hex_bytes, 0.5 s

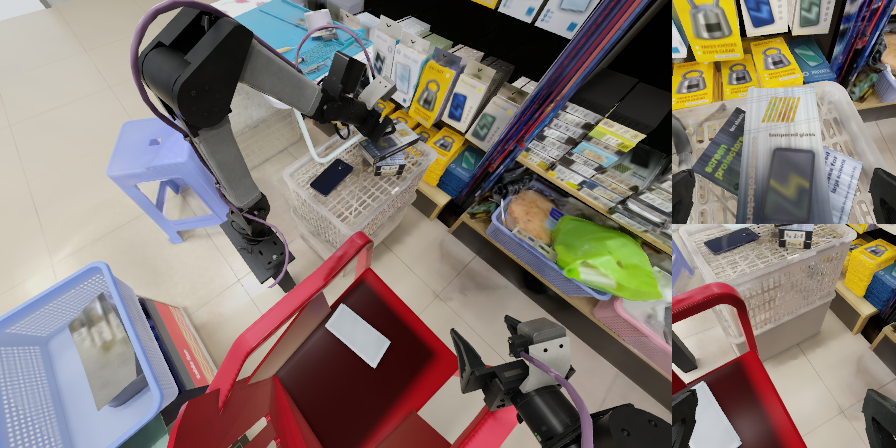R 233 420 32, -18 48 86, 98 -1 21, 88. L 122 450 562, 73 54 41, 50 -3 -86, 89. Camera 1044, 0 88 47, 100 0 0

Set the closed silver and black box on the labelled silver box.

done
